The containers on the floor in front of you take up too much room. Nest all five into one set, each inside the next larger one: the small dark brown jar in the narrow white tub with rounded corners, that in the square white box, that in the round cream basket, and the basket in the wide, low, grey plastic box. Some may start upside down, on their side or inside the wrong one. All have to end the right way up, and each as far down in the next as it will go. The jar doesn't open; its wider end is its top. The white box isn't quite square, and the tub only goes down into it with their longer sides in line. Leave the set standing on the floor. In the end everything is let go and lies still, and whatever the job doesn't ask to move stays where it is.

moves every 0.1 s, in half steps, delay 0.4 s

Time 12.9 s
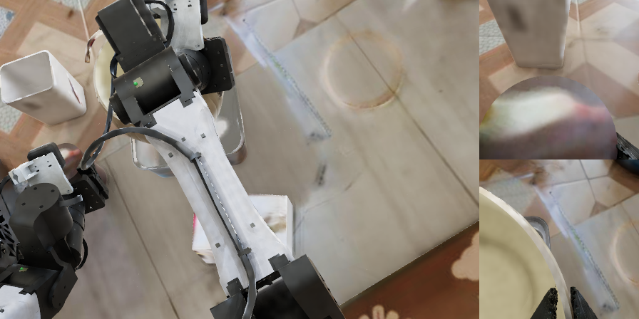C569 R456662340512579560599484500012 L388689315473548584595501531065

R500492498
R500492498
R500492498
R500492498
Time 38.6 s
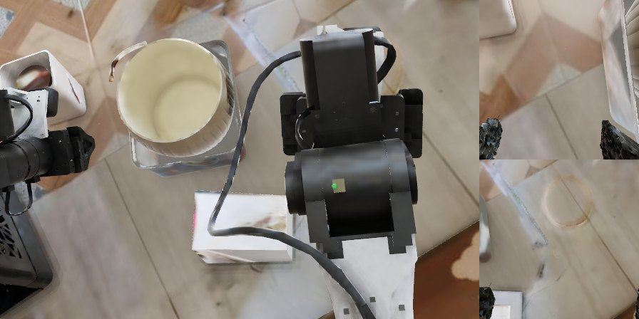C569 R502642307505582557600499493093 L393683319509588546600492496071

L567516450520566486500
L565516449520566486500
L565516447520566484500
L565518443520566484500
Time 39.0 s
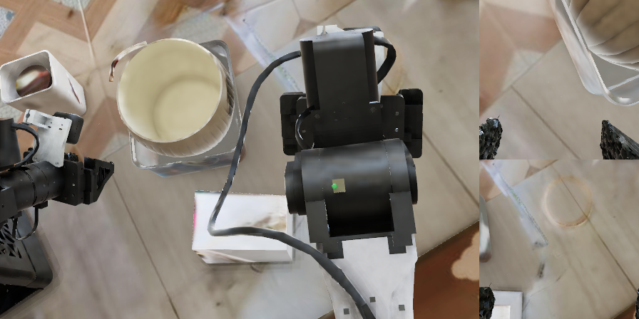C569 R502642307505582557600499493093 L402686311527585546594488468071

L564518439520566482500
L566516437520566482500
L566516435520568482500
L566516433520568482500
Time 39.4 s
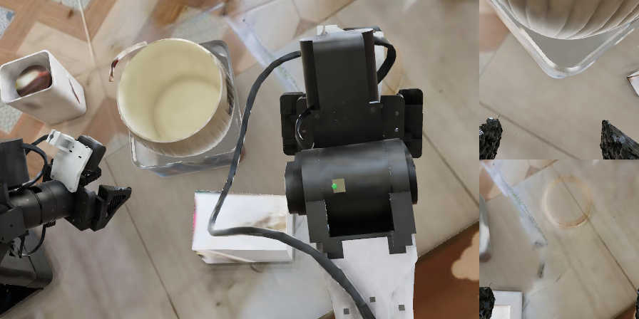C569 R502642307505582557600499493093 L409690303543580541580486442071

L567516431518566482500
L572520424516568482500
L567524426512562481500
L559526427506558483500
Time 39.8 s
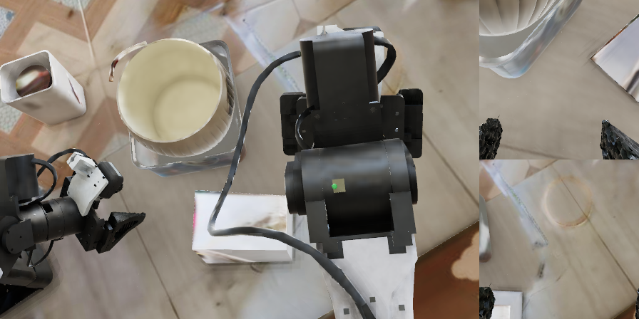C569 R502642307505582557600499493093 L415693296557575532561487422071

L544524439500542484500
L539520442498536486500
L537518442496532485500
L533520444493528487500
